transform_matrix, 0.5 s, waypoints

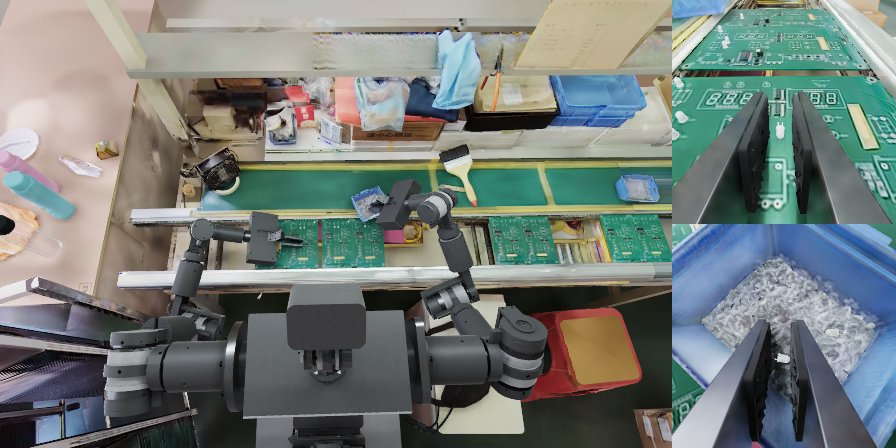R 487 -162 148, 28 54 -80, 89 -46 0, 9. L 378 88 124, -1 -92 -40, -100 1 1, 11. Camera -28 -3 1302, 37 -3 -93, -2 -100 2
right matrix: 0.370 0.886 0.280 0.487 0.706 -0.464 0.535 -0.162 0.604 0.000 -0.797 0.148; gripper: 0.009
left matrix: 0.003 -1.000 -0.015 0.378 -0.396 0.012 -0.918 0.088 0.918 0.009 -0.396 0.124; gripper: 0.011

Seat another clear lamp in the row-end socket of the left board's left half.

right gripper: 0.007
left matrix: 0.004 -1.000 -0.015 0.378 -0.396 0.012 -0.918 0.088 0.918 0.010 -0.396 0.124; gripper: 0.000
